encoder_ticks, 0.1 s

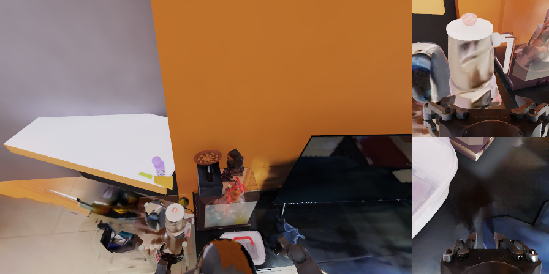R joints -77 39 18 87 13 -26 -26, 361 -408 19, 40 15 -90, 61 -78 13, 31. L joints 111 -80 -32 -123 -6 16 4, 304 207 167, 81 -12 -57, -15 -99 0, 103. Camera -49 52 1441, 69 -1 -72, 2 -100 3
1172,2492,2255,3034,2196,1754,1756,31,3312,1137,1687,644,1985,2226,2095,103

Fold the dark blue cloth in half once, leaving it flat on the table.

1183,2498,2244,3024,2189,1754,1760,30,3312,1137,1687,644,1985,2226,2095,103
